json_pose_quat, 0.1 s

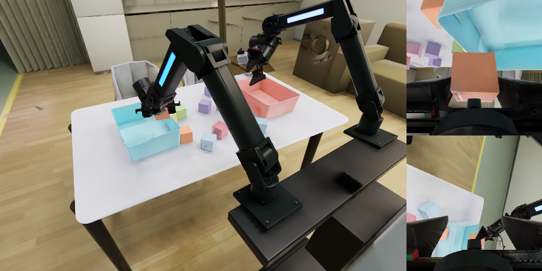R 366 -26 331, -27 80 -53, -17 50 85, 83. L 539 292 198, 70 -40 -60, 43 90 -10, 53. Camera -208 565 675, 66 -43 -62, -54 -84 0
{"right": {"position": [0.366, -0.026, 0.331], "rotation": [0.078, 0.140, -0.863, -0.478], "gripper": 0.083}, "left": {"position": [0.539, 0.292, 0.198], "rotation": [0.426, 0.177, 0.876, -0.142], "gripper": 0.053}}

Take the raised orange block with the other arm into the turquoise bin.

{"right": {"position": [0.365, -0.026, 0.332], "rotation": [0.079, 0.140, -0.863, -0.479]}, "left": {"position": [0.581, 0.326, 0.148], "rotation": [0.397, 0.084, 0.910, -0.083], "gripper": 0.013}}
